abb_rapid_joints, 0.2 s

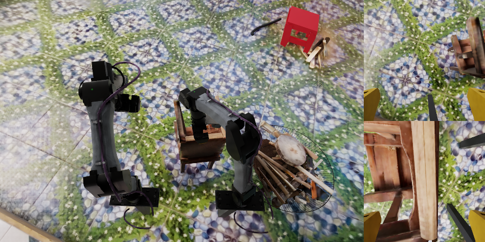R joints 35 113 93 -80 7 117, 285 -53 542, -6 -19 -98, -99 -14 9, 93. L joints 12 77 98 -83 6 12, 276 270 748, 47 -1 -88, -3 -100 0, 93. Camera -183 43 1398, 52 -1 -85, 3 -100 3
T_ROB_R: MoveAbsJ [35.1,112.6,93.1,-79.7,6.9,117.4], vmax, fine, tool0;
T_ROB_R: g_MoveTo 93.0;
T_ROB_L: MoveAbsJ [12.0,77.0,97.5,-83.0,6.3,12.3], vmax, fine, tool0;
T_ROB_L: g_MoveTo 93.0;

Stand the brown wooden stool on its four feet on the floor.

T_ROB_R: MoveAbsJ [34.9,117.0,86.6,-73.6,8.8,117.1], vmax, fine, tool0;
